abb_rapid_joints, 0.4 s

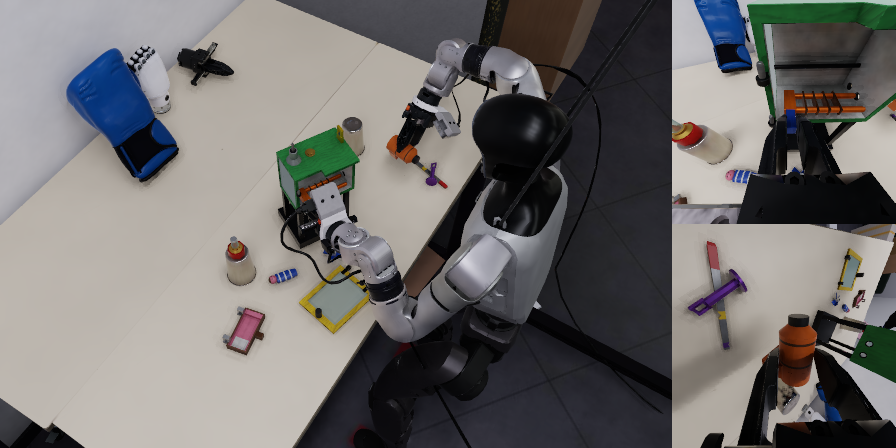R joints -79 -72 78 37 -53 -79 -12, 283 -178 96, 9 62 -78, 14 77 62, 38. L joints -30 20 4 -37 -22 77 -15, 348 92 146, 80 -45 -38, -50 -87 -1, 10. Camera -96 729 1237, 29 -48 -83, -85 -52 0
T_ROB_R: MoveAbsJ [-78.8,-72.0,77.6,36.9,-52.5,-79.2,-12.0], vmax, fine, tool0;
T_ROB_R: g_MoveTo 37.7;
T_ROB_L: MoveAbsJ [-30.0,20.1,3.7,-36.9,-22.0,77.0,-14.5], vmax, fine, tool0;
T_ROB_L: g_MoveTo 10.0;

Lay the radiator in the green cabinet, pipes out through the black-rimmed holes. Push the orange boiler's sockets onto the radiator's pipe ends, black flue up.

T_ROB_R: MoveAbsJ [-67.0,-79.1,87.9,30.0,-13.3,-67.4,-14.2], vmax, fine, tool0;
T_ROB_R: g_MoveTo 0.0;
T_ROB_L: MoveAbsJ [-34.9,17.4,-1.5,-27.2,-20.5,71.9,-10.9], vmax, fine, tool0;
T_ROB_L: g_MoveTo 0.0;
